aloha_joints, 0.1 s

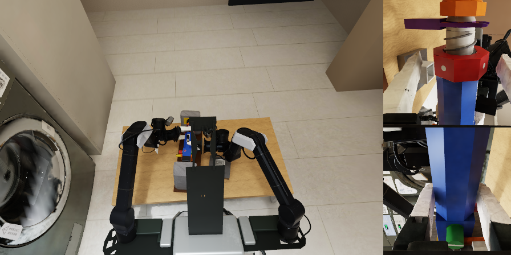R joints 32 135 -64 -73 53 62, 366 63 441, 12 99 -1, 1 -1 -100, 42. L joints -15 122 -66 -46 -56 -47, 446 69 446, 27 -93 -24, -5 -26 96, 81. Camera -189 39 1439, 56 1 -83, -3 -100 -3
[-0.262, 2.125, -1.151, -0.800, -0.981, -0.813, 0.81, 0.565, 2.351, -1.123, -1.268, 0.928, 1.087, 0.42]

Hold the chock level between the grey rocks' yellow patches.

[-0.266, 2.106, -1.160, -0.737, -0.958, -0.769, 0.81, 0.562, 2.355, -1.125, -1.262, 0.929, 1.089, 0.00]
